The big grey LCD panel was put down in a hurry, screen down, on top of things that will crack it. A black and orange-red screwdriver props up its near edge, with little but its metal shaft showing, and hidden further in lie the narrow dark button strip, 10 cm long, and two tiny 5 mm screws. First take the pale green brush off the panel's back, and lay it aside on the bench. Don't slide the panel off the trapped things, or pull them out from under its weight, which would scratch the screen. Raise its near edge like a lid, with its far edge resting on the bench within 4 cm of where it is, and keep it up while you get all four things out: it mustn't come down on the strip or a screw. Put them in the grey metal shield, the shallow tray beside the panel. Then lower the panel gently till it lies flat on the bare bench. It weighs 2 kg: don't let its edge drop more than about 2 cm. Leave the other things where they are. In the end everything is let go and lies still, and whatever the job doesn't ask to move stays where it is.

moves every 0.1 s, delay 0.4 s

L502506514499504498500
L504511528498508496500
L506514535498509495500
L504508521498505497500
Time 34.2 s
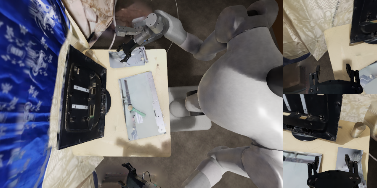C579 R468657339426559468463503593071e590648347 L477655180420559513517502599070e597650197

L504509521498506498500
L505512528498508497500
L506514535498509495500
L504508522498506497500
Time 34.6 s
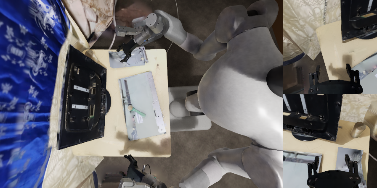C579 R468657339426559468463503593071e590648347 L479659191424563519527503596070e598649195

L504507521498506498500e498501503
L505510528498508497500e496501504
L504512537499509496500
L502507522499506497500
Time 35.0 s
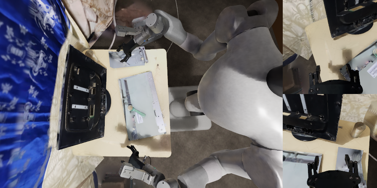C579 R468657339426559468463503593071e590648347 L480664201429567524535504593070e599649195

L503507522499506497500
L504510527498507497500
L505513535498509496500
L503508521498506497500
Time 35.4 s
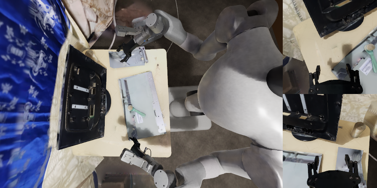C579 R468657339426559468463503593071e590648347 L482668211435570529545504589070e598649195

L503508521498506497500
L504511527498508497500e490502505
L505513534498509496500e488502506
L503507523499506498500
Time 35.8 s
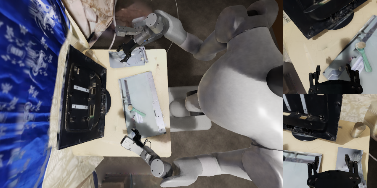C579 R468657339426559468463503593071e590648347 L484672223442574534555504584070e595649195

L503507522499506497500
L504510528498508496500
L504511531498508496500
L502507521498505498500
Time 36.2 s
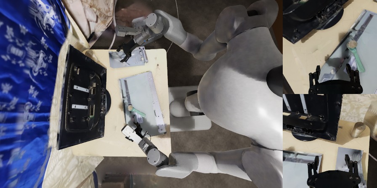C579 R468657339426559468463503593071e590648347 L485676233449578537562503578070e592649195

L502506518499505498500
L502506518499505498500
L502505516499504498500
L502504514499503498500
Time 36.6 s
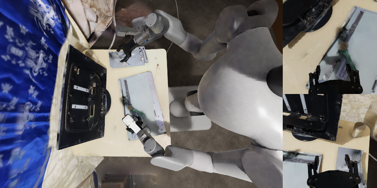C579 R468657339426559468463503593071e590648347 L487680243457581540569502572070e587649195

L501503511499503499500
L501502509
L501502507500502499500
L500502507
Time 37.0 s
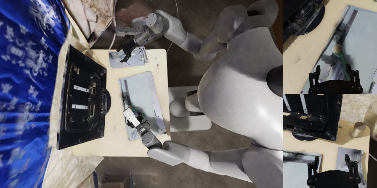C579 R468657339426559468463503593071e590648347 L488683249462583541574501568070e584649196

L500502507500502500500
L500502507499502500500
L500501505
L500500503
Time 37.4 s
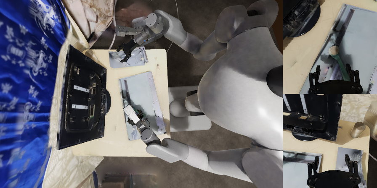C579 R468657339426559468463503593071e590648347 L488684253464584542576500565070e582649197

hold
hold
hold
L494511508
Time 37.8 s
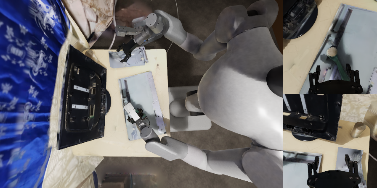C579 R468657339426559468463503593071e590648347 L489685255465584542577500564070e581649198

L489523515
L488527518
L488526517
L489521514
L492517511
L493514508
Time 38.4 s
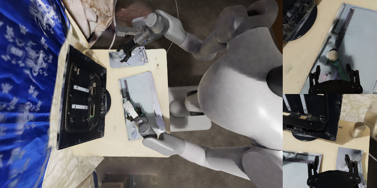C579 R468657339426559468463503593071e590648347 L486691258465584541577501564070e580650202

L494513508
L496507505501501500460
L498501502501501500460
L498499499500500500460
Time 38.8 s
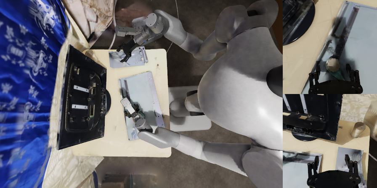C579 R468657339426559468463503593071e590648347 L482700263465584541577501564070e578651209

L499499499500500500460
L500499499500500500460
L500500499500500500460
L499492499
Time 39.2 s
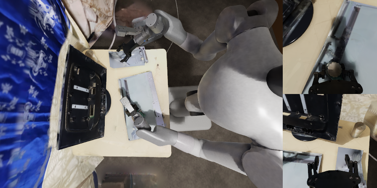C579 R468657339426559468463503593071e590648347 L480702265465584542577500563042e577651211

L500484499
L499473500
L499467500
L498478500
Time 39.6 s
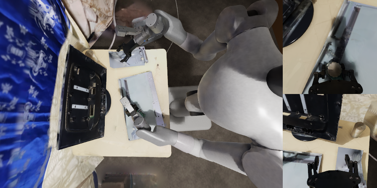C579 R468657339426559468463503593071e590648347 L481701265466584542577500563042e576650210

L498492500
hold
hold
hold
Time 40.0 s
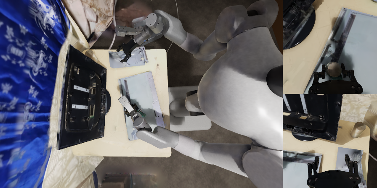C579 R468657339426559468463503593071e590648347 L481692265466584542577500563042e575650208

L499500484500497500490
L498500469499493501490
L499502462499492501490
L500501464500492501490
L499501463500492501490
L499501464499492501490
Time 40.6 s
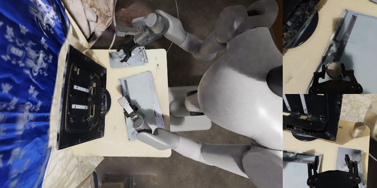C579 R468657339426559468463503593071e590648347 L480691259463584540574501567042e576650206

L498501463499492501490e514502500
L499501463500492501490e514502502
L499501465500492501490
L499501465500492501490
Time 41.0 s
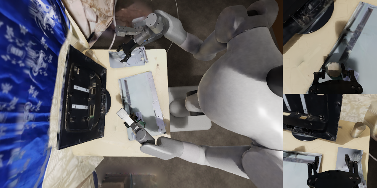C579 R468657339426559468463503593071e590648347 L479691246458584535567503574042e581650202

L499501463500492501490
L499501463499492501490
L499501463499492502490
L499501463499493502490e507501504
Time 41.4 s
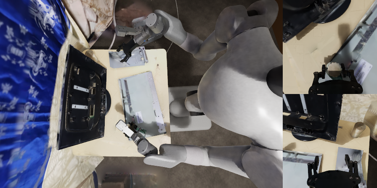C579 R468657339426559468463503593071e590648347 L478691229452583529557504582042e586651201

L500501463499492501490e505501505
L499502466500492501490
L499504464500492501490
L499504466500493501490
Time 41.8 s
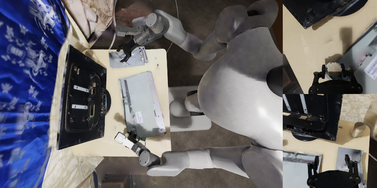C579 R468657339426559468463503593071e590648347 L478691213448582522548507587042e589651200

L500513473500494500490
L500521481500496500490
L501521488
L502518495
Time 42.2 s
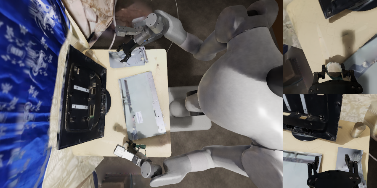C579 R468657339426559468463503593071e590648347 L477691200444581516538508592042e591651201

L501516499e501502510
L501515502e501502509
L501511502
L500508501
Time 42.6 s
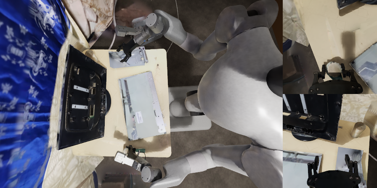C579 R468657339426559468463503593071e590648347 L477697194443581514535509593042e591651202

L501507501
L501507501
L501507501
L501508501
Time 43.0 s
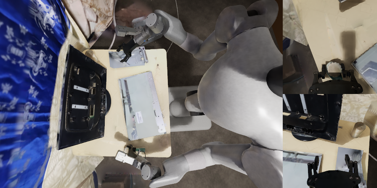C579 R468657339426559468463503593071e590648347 L477702194444582514535509593042e591651204

L501507501
L501504501500499500521
L500502501500499500521e503499496
L501502501500499500518e503499495
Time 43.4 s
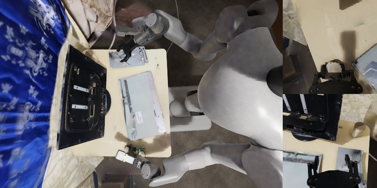C579 R468657339426559468463503593071e590648347 L477705194444581514535509593042e591652205

L502502499500500500505
L502502500
hold
hold
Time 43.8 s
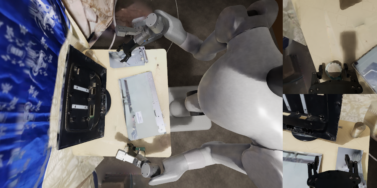C579 R468657339426559468463503593071e590648347 L477706194443581513534509594059e591651204

hold
hold
hold
hold
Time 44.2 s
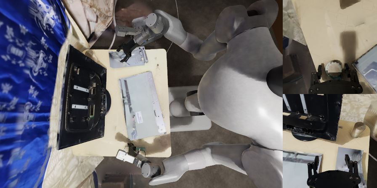C579 R468657339426559468463503593071e590648347 L477706194443581513534508594061e591651204

L502486500
L504472499
L507458498498503502500
L511452497498505503500
L518452499497508505500
L524453501495511507500
L530472507495513508500
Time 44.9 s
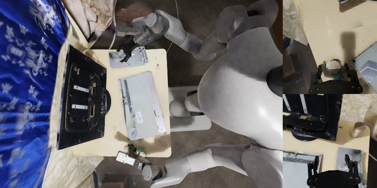C579 R468657339426559468463503593071e590648347 L479698194443581514535508593061e593651201

L533489512495514508500
L526499510496509504500
L525502510496509505500
L529503513496512507500
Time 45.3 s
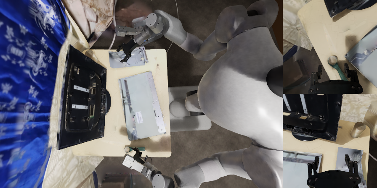C579 R468657339426559468463503593071e590648347 L486680194438577518546516587061e602648194

L527505511497509504500
L526504511497509505500
L529503515496512507500
L526506512497509504500
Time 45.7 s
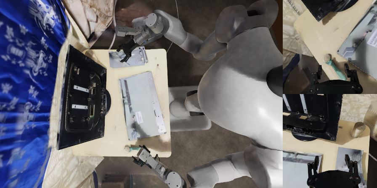C579 R468657339426559468463503593071e590648347 L497678199435572524558527577061e617645194

L526505512497509505500
L530503514496512507500
L526505511498509504500
L526505511497509504500
